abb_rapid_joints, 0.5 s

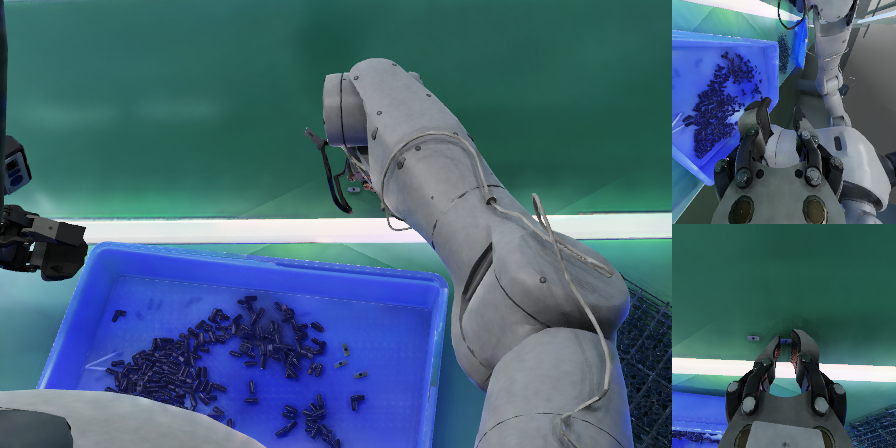R joints -21 -80 22 -43 -27 28 62, 587 -128 16, 28 2 -96, 5 -100 0, 14. L joints 59 -31 -55 -89 -46 -5 -69, 382 184 209, 5 -95 -31, 2 -31 95, 28. Camera -3 -199 858, 53 14 -84, 7 -99 -12
T_ROB_R: MoveAbsJ [-21.0,-79.7,22.2,-42.6,-27.3,27.5,61.5], vmax, fine, tool0;
T_ROB_R: g_MoveTo 14.0;
T_ROB_L: MoveAbsJ [59.4,-31.0,-55.4,-88.9,-45.8,-4.6,-69.0], vmax, fine, tool0;
T_ROB_L: g_MoveTo 27.6;

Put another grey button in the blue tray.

T_ROB_R: MoveAbsJ [-19.3,-77.3,22.0,-47.5,-27.3,29.4,65.6], vmax, fine, tool0;
T_ROB_R: g_MoveTo 0.0;
T_ROB_L: g_MoveTo 28.2;
